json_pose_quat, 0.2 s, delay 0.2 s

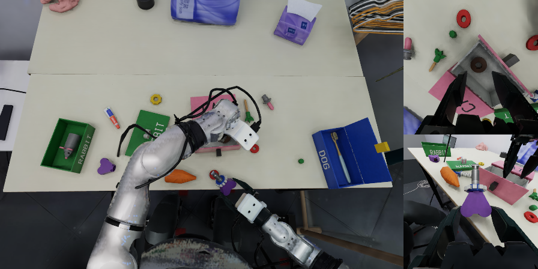R 189 -61 40, 51 75 -42, 85 -51 13, 51. L 343 -22 64, 0 -14 -99, -87 48 -6, 45. Camera 146 34 691, 27 2 -96, 19 -98 3
{"right": {"position": [0.189, -0.061, 0.040], "rotation": [0.219, -0.714, -0.445, -0.493], "gripper": 0.051}, "left": {"position": [0.343, -0.022, 0.064], "rotation": [0.037, 0.506, -0.860, 0.059], "gripper": 0.045}}

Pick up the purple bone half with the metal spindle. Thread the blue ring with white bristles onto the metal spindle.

{"right": {"gripper": 0.010}, "left": {"position": [0.344, -0.023, 0.038], "rotation": [0.036, 0.506, -0.860, 0.063], "gripper": 0.044}}
